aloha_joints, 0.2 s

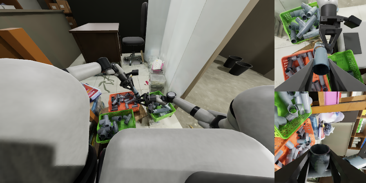R joints -15 35 -37 -96 -67 -54 1, 423 48 220, 3 97 -24, 8 24 97, 38. L joints -49 57 -49 -112 23 28 -68, 467 90 312, -15 -57 -81, -99 8 12, 29. Torso joints 200. Base. Camera 64 60 700, 69 -1 -72, 0 -100 1
[-0.854, 1.001, -0.855, -1.948, 0.396, 0.483, -1.192, 0.32, -0.254, 0.607, -0.644, -1.680, -1.172, -0.941, 0.021, 0.42, 0.200, 0.000, 0.000, 0.000]

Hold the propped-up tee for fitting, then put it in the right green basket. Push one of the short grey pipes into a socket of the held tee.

[-0.854, 1.001, -0.858, -1.948, 0.394, 0.483, -1.192, 0.00, -0.244, 0.603, -0.638, -1.683, -1.173, -0.945, 0.015, 0.00, 0.200, 0.000, 0.000, 0.001]
